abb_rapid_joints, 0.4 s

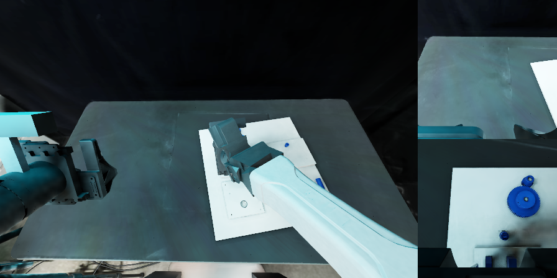R joints 29 119 90 -31 11 17, 425 -33 49, 52 8 -85, 16 -99 0, 28. L joints 1 72 72 -41 -1 0, 338 258 233, 75 2 -67, 2 -100 -1, 74. Camera 232 14 552, 51 3 -86, 1 -100 -2
T_ROB_R: MoveAbsJ [29.2,119.1,89.8,-30.5,10.5,17.1], vmax, fine, tool0;
T_ROB_R: g_MoveTo 27.8;
T_ROB_L: MoveAbsJ [0.8,72.2,71.8,-41.1,-0.5,0.1], vmax, fine, tool0;
T_ROB_L: g_MoveTo 74.0;

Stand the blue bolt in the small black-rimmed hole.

T_ROB_R: MoveAbsJ [23.8,116.4,96.9,-37.0,7.4,12.5], vmax, fine, tool0;
T_ROB_R: g_MoveTo 27.4;
